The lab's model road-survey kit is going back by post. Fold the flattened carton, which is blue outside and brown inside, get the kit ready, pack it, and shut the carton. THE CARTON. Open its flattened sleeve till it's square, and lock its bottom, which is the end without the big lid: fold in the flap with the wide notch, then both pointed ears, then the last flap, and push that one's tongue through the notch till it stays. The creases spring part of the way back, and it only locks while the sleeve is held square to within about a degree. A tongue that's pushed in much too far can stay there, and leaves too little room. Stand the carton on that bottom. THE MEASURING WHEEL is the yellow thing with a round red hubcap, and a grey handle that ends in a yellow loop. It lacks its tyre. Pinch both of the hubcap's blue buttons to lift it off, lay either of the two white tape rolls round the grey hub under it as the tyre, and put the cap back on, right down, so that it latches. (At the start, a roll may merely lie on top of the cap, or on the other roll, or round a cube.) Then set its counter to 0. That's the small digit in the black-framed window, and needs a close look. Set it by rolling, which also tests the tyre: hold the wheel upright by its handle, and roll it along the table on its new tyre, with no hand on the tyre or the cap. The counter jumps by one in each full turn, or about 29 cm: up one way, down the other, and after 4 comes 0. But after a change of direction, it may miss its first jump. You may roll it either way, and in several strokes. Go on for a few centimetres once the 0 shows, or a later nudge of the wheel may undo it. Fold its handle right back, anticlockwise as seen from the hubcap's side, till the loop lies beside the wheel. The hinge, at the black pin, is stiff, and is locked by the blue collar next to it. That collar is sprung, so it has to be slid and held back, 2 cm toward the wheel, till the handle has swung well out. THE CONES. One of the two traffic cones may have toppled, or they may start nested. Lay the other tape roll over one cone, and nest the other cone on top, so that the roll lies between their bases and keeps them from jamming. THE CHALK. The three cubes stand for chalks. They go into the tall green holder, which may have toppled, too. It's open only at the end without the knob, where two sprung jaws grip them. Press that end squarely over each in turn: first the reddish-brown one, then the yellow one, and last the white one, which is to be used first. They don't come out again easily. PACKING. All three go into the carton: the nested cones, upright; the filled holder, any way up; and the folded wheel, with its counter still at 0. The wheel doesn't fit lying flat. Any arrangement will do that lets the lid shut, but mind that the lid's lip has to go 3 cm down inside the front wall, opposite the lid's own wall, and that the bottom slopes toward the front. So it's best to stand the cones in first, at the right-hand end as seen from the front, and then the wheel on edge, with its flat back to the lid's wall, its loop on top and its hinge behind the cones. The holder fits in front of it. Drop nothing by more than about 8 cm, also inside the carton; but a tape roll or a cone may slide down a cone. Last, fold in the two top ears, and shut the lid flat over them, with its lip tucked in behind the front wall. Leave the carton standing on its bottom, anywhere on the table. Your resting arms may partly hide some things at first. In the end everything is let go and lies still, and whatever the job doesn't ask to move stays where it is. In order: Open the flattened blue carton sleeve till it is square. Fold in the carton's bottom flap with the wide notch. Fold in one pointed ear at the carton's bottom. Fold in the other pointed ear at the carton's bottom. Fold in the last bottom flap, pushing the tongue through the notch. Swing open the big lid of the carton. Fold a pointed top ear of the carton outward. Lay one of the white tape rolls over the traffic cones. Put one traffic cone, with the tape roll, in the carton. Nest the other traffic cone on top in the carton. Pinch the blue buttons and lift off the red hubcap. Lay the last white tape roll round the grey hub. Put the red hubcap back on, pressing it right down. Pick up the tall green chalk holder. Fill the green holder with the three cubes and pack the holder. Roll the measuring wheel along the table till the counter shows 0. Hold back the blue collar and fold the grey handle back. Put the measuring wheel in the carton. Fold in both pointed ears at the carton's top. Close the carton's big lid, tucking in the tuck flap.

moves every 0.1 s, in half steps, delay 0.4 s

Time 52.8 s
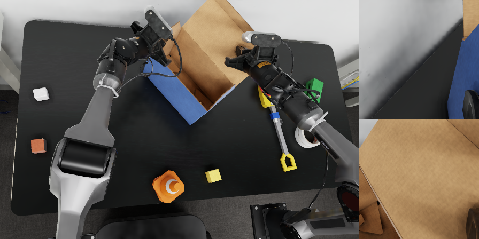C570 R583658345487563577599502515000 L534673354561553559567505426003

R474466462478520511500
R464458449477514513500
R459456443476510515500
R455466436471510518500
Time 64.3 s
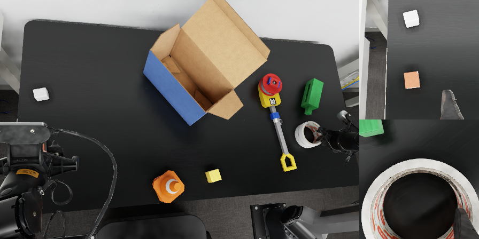C570 R687704291513597520583500444021 L467649269496583555600501505037

L503492503
L503492503
L503494503
L503494503
L503494503
L503494503
L503494503
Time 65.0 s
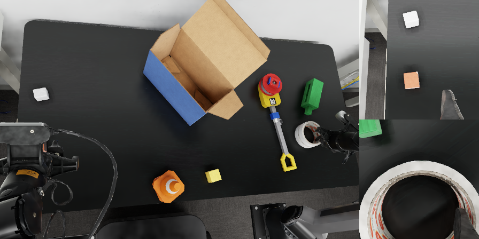C570 R687705291513597520582500443021 L467649269496583555600501505037

L503494503
L500496503
L500496503
L500496503
L500496503
L498496501
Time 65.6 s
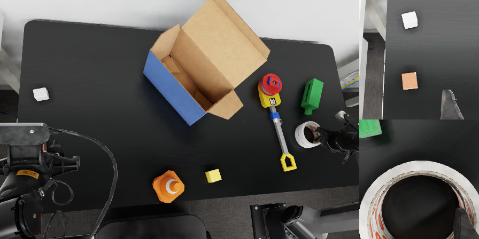C570 R687705291513597520582500443021 L467648269497583556600500506037

L498496501
L498496501
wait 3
R500500500502500499479
R500500500502500499479
R500500500500500500489
R499500498500500500489
R499500498500500500489
R497464500
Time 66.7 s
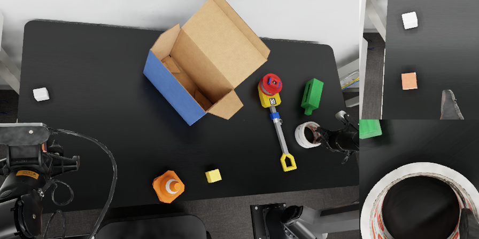C570 R687705291513597520582500443011 L467648269497583556600499506037

R497430500
R470408520507500505490
R447400543514500507490
R417408560520496509490
R404412566522494511490
R397414564524488507490
